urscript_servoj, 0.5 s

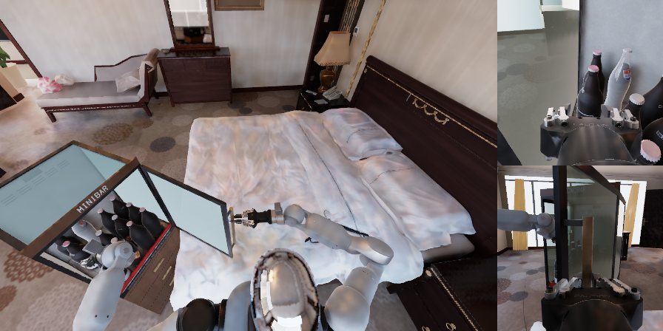R joints 6 46 -43 110 69 -11 -29, 389 151 419, -2 99 -14, 100 2 0, 17. L joints 144 -27 -109 -109 -116 6 -71, 245 813 330, 18 82 -54, 98 -20 1, 56. Camera -68 73 1261, 70 0 -72, 1 -100 1
servoj([0.0968, 0.7965, -0.7560, 1.9226, 1.2014, -0.1967, -0.5115]) # right
rq_move(211) # right
servoj([2.5060, -0.4731, -1.9031, -1.8947, -2.0240, 0.1094, -1.2432]) # left
rq_move(114) # left

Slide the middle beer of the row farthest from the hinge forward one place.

servoj([0.0978, 0.7924, -0.7537, 1.9203, 1.2016, -0.1951, -0.5124]) # right
rq_move(255) # right
servoj([2.4821, -0.2305, -1.8914, -1.5794, -2.0917, 0.0727, -1.3256]) # left
